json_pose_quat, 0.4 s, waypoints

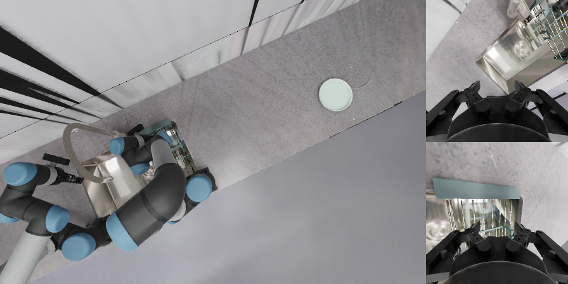R 325 -194 257, 0 -47 -88, 0 -88 47, 85. L 297 202 457, -8 11 -99, -65 -76 -3, 85. Camera 83 -416 1422, 8 -3 -100, -43 -90 -1
{"right": {"position": [0.325, -0.194, 0.257], "rotation": [0.241, 0.971, 0.001, 0.001], "gripper": 0.085}, "left": {"position": [0.297, 0.202, 0.457], "rotation": [0.036, -0.937, 0.343, 0.058], "gripper": 0.085}}

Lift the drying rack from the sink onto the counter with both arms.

{"right": {"position": [0.324, -0.194, 0.257], "rotation": [0.241, 0.970, 0.001, 0.001]}, "left": {"position": [0.202, 0.168, 0.301], "rotation": [0.124, -0.938, 0.318, 0.066]}}
